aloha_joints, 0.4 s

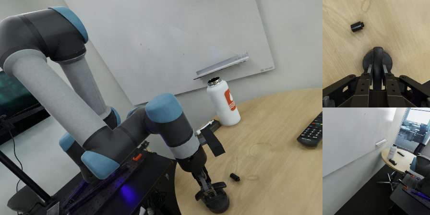R joints -269 -60 122 -152 -90 -48, 492 143 64, -1 0 -100, 75 -66 -1, 17. Camera 771 -50 455, -79 54 -31, 61 63 -48
[-4.694, -1.043, 2.131, -2.654, -1.571, -0.831, 0.20]

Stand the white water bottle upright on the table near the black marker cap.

[-4.694, -1.089, 2.127, -2.603, -1.571, -0.831, 0.89]
